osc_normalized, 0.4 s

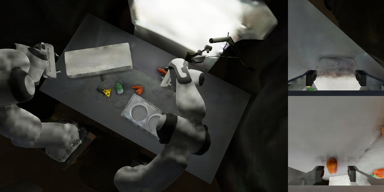R 616 -80 23, -1 71 -70, -100 0 1, 46. L 339 495 102, 26 -33 -91, 79 62 0, 77. Camera 212 -154 1340, 16 9 -98, 48 -88 0

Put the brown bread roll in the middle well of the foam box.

[0.000, 0.000, 0.001, 0.000, 0.000, 0.000, -0.20, 0.000, 0.000, 0.000, 0.000, 0.000, 0.000, -0.99]
